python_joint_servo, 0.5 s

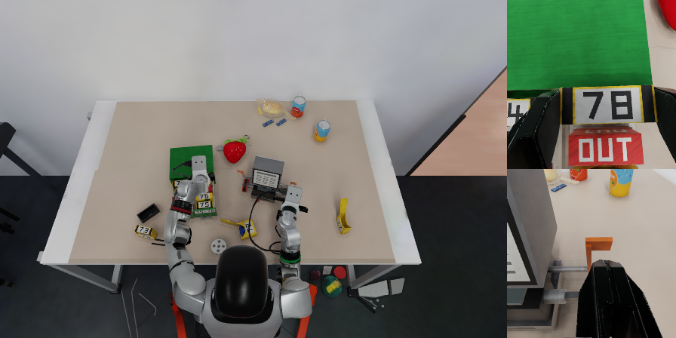R joints -34 -2 -5 -26 15 68 -26, 392 -156 123, 93 -18 -33, -20 -98 0, 0. L joints -73 37 -23 36 -80 62 43, 447 185 100, 65 12 -75, 16 -99 -2, 62. Camera -108 -15 1107, 51 1 -86, 5 -100 2
right.servo_j([-0.602, -0.029, -0.092, -0.454, 0.258, 1.182, -0.459])
right.gripper.move(0.000)
left.servo_j([-1.273, 0.651, -0.396, 0.631, -1.401, 1.090, 0.759])
left.gripper.move(0.062)

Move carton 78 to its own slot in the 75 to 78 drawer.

left.servo_j([-1.264, 0.650, -0.396, 0.628, -1.401, 1.086, 0.761])
left.gripper.move(0.059)
